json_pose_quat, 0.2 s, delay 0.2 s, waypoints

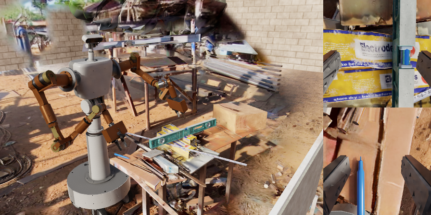R 539 -207 93, 51 5 -86, 10 -100 -1, 40. L 699 228 194, 18 31 -93, 94 -33 7, 59. Base. Camera 1531 -1160 850, -55 76 -34, 81 59 0
{"right": {"position": [0.539, -0.207, 0.093], "rotation": [0.016, -0.963, -0.047, -0.266], "gripper": 0.040}, "left": {"position": [0.699, 0.228, 0.194], "rotation": [0.077, -0.797, -0.575, -0.167], "gripper": 0.059}, "base": [0.000, 0.000, 0.000]}

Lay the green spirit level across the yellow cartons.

{"done": true}
